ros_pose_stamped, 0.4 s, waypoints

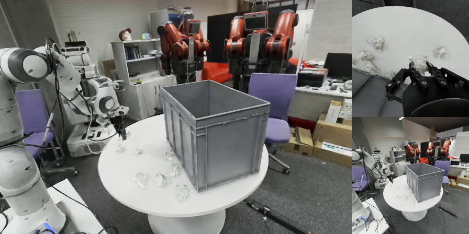R 500 190 179, 9 -4 -100, 8 100 -3, 41. Camera 57 -757 742, 64 65 -41, 68 -73 -7
pose: {position: {x: 0.5004, y: 0.1903, z: 0.1793}, orientation: {x: 0.040, y: 0.998, z: -0.017, w: 0.046}}
gripper: {position: 0.0411}

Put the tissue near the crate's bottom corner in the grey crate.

pose: {position: {x: 0.5622, y: 0.1148, z: 0.3137}, orientation: {x: -0.058, y: 0.991, z: -0.031, w: 0.119}}
gripper: {position: 0.0010}
